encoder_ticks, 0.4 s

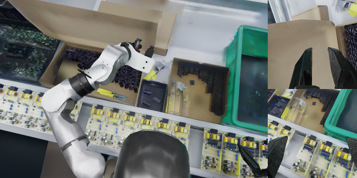R joints 37 -63 -97 -34 64 84 58, 161 -275 249, 72 34 -61, 38 -92 -6, 82. L joints -93 64 -63 -4 0 28 -56, 404 98 230, 68 -27 -68, -64 24 -73, 21. Camera 50 34 766, 36 9 -93, 22 -98 -1
2471,1328,941,1662,2781,2999,2713,82,991,2771,1331,2000,2050,2371,1416,21

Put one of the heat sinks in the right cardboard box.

2471,1328,941,1662,2781,2999,2713,82,900,2725,1049,1983,2142,2086,1389,20
